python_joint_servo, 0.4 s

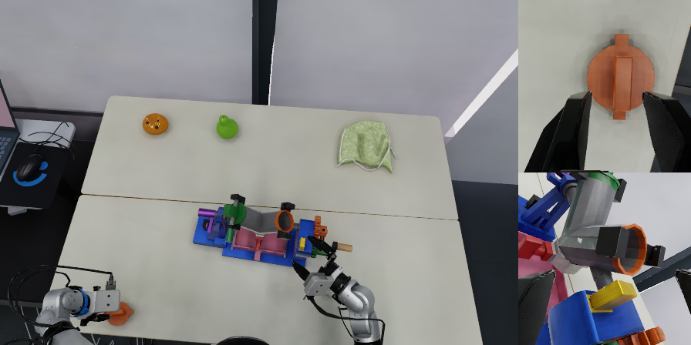R joints -15 -41 -5 -20 3 -7 46, 308 -111 196, 66 74 -13, 55 -36 75, 81. L joints -30 99 -63 44 -42 -46 -71, 165 378 68, 7 -29 -96, -99 -15 -3, 33. Camera 39 -18 1109, 47 3 -88, 6 -100 0
right.servo_j([-0.267, -0.708, -0.090, -0.356, 0.058, -0.120, 0.795])
right.gripper.move(0.081)
left.servo_j([-0.515, 1.723, -1.103, 0.772, -0.737, -0.802, -1.242])
left.gripper.move(0.033)

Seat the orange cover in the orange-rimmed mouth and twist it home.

right.servo_j([-0.284, -0.677, -0.039, -0.363, -0.012, -0.121, 0.747])
right.gripper.move(0.082)
left.servo_j([-0.507, 1.733, -1.113, 0.781, -0.726, -0.789, -1.244])
left.gripper.move(0.032)
